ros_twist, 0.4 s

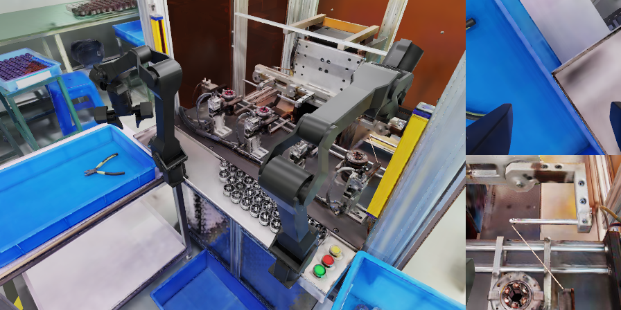R 355 -220 395, 76 2 -65, 2 -100 0, 86. L 8 490 195, 15 23 -96, 84 -55 0, 49. Camera -338 -377 785, 54 54 -65, 71 -71 0

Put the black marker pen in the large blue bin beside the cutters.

right_twist: {linear: {x: 0.000, y: 0.000, z: 0.000}, angular: {x: 0.00, y: 0.00, z: 0.00}}
right_gripper: {position: 0.086}
left_twist: {linear: {x: 0.176, y: -0.023, z: -0.001}, angular: {x: 0.17, y: -0.18, z: -0.83}}
left_gripper: {position: 0.050}
